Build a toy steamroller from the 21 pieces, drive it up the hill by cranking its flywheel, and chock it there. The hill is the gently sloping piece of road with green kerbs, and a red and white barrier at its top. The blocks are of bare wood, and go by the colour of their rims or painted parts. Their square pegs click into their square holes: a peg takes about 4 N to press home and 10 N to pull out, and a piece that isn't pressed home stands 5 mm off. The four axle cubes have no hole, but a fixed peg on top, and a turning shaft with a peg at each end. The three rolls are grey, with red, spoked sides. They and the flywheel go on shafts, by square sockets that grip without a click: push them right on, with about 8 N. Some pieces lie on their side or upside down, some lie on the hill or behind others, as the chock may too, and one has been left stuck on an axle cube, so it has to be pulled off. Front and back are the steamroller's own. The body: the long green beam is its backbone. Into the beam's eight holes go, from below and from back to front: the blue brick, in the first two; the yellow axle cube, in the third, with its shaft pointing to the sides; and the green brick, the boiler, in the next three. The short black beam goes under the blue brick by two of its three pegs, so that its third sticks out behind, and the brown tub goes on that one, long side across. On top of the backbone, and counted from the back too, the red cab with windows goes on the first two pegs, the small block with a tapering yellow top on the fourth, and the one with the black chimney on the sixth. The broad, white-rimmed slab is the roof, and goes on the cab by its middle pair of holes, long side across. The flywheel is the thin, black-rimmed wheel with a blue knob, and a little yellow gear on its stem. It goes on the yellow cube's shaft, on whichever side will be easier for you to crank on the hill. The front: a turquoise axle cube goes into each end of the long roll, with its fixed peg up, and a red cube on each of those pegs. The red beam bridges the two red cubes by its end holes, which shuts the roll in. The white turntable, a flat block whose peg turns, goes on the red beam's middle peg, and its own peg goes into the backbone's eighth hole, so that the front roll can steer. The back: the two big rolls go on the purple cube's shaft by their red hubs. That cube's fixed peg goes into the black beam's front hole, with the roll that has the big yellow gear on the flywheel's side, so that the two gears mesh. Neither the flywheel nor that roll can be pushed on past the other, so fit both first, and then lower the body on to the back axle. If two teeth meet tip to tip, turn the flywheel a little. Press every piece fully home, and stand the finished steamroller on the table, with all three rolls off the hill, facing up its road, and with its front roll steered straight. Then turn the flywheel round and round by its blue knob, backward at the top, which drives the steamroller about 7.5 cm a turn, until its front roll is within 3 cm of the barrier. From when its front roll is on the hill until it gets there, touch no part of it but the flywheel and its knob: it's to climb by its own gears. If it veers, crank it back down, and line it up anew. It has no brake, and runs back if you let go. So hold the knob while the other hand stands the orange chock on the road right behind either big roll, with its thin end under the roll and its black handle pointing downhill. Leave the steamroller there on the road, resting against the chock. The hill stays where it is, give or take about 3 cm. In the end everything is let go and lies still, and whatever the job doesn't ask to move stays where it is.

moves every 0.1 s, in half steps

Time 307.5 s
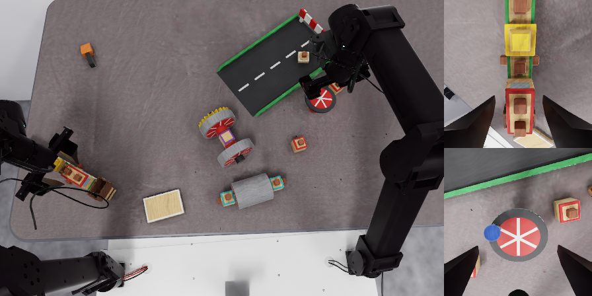C573 R567668343500600500592500539091 L409667288511599493547501588054

R502534499 L503528501
R500526504 L500524504
R500520506 L500522506
R500518506 L500518504
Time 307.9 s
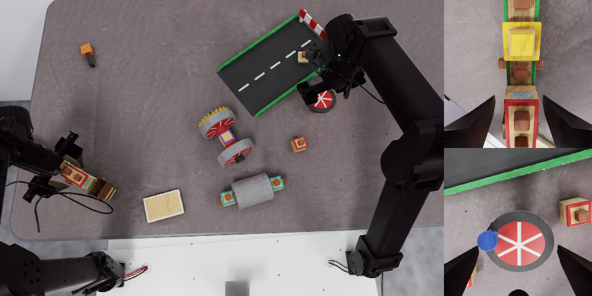C573 R567674342500600500592500539091 L410672288511599493547501588054

R500516504 L500516504
R502516504 L500516504
R502512504 L500510504
R500512504 L500510504
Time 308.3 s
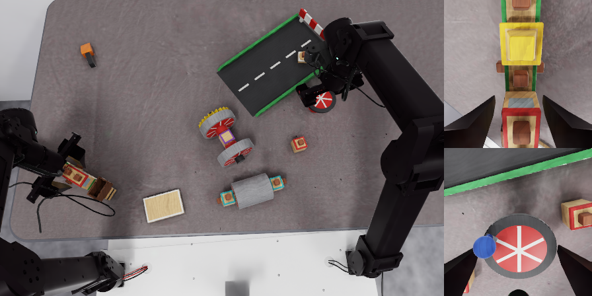C573 R567676343499600501592500539091 L410675288511599493547501588054

R502514504 L499512503
R502512504 L499510503
R502506504 L500504504
R502504504
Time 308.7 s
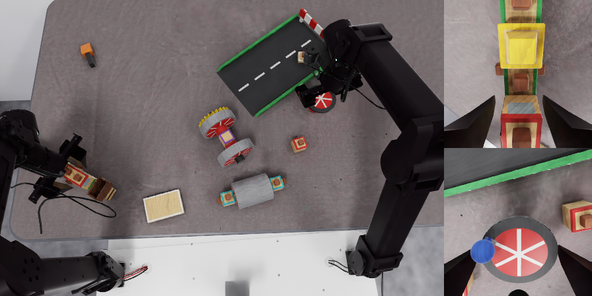C573 R567677343499600501592500539091 L410676288511599493547501588054

R501504502500498500460 L499500503501498502460
R501504502500498500460 L499500503501498502460
R501504502500498500460 L499500503502498499460
R501504502500500500460 L498500501500500500469
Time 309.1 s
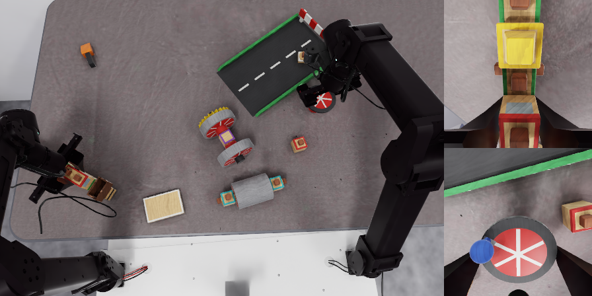C573 R567677343500600501592500539084 L410676288511599494547501588031

R501504502500500500460 L501500502500500500469
L501500502500500500469
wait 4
R499470503 L499468503
R500438504 L497438503
R469416498506504510490 L522424500500510515490
